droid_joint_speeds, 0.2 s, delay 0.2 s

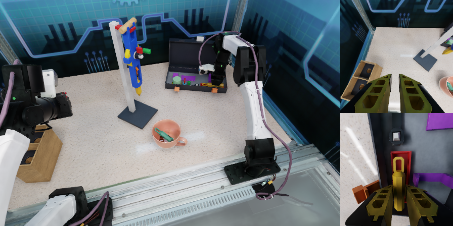R joints -8 146 132 -79 -7 -76, 476 -361 32, -4 13 -99, 92 -38 -8, 22. L joints -8 46 59 -52 -6 -6, 248 286 277, 77 1 -64, 0 -100 0, 15. Camera -225 73 694, 64 -17 -75, -26 -96 0

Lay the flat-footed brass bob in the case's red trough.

[0.00, 0.00, 0.00, 0.00, 0.00, 0.00, 1.00, 0.00, 0.00, 0.00, 0.00, 0.00, 0.00, 0.85]
